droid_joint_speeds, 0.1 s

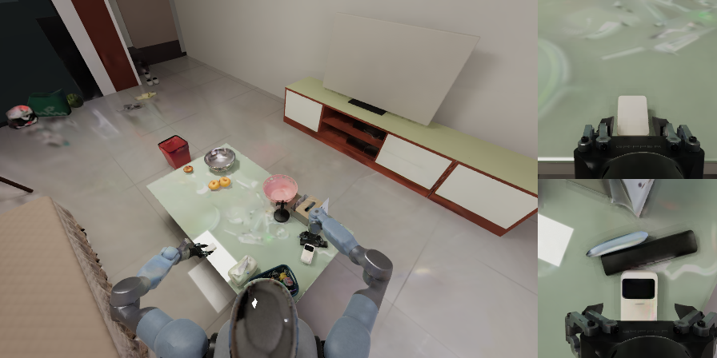R joints 14 54 -58 65 158 -39 72, 579 -247 99, 1 0 -100, -35 -94 -1, 96. L joints 4 -32 64 -57 -63 -3 33, 580 367 19, 51 -49 -71, -69 -72 1, 54. Camera -74 -6 1340, 69 1 -72, 2 -100 1

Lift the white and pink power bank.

[-0.22, 0.15, -0.07, -0.29, -0.29, -0.02, -0.35, 0.07, -0.25, 0.32, -0.05, -0.49, 0.04, 0.33, -0.01, 0.48]
